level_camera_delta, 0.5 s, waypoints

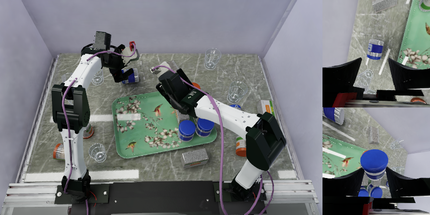R 87 780 566, -4 51 86, 79 -51 34, 67. L -158 838 707, 55 72 42, 33 27 -90, 86. Camera 962, 2 86 51, 100 -2 0

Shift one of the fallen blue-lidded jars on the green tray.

R449477454534513529459 L486522504494518503501
